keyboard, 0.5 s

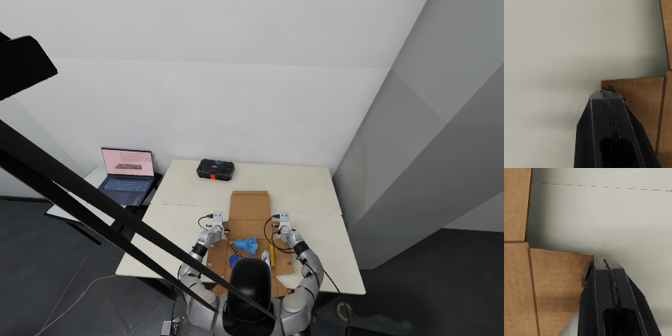R 170 989 511, 1 72 69, 100 -1 -1, 0. L -177 988 510, -2 72 69, 100 3 0, 0. Camera 1034, 0 72 69, 100 0 0

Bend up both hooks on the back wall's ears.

R> r1
